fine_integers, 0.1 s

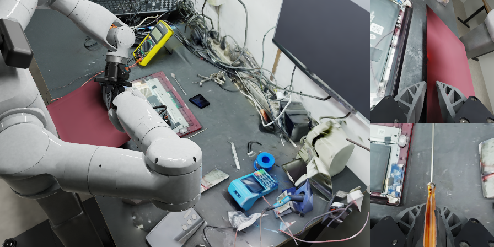R 312 -77 78, 26 2 -97, 8 -100 0, 18. L 264 215 44, -48 -57 -67, -82 2 57, 15. Camera 84 -673 1001, 31 55 -77, 87 -49 0
31219,-7737,7788,-31047,-1280,-4137,1806,26400,21542,4412,17710,-14817,-40,1542

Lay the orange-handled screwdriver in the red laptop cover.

31217,-7736,7768,-31046,-1282,-4135,0,25989,21669,3193,17724,-14771,-162,992
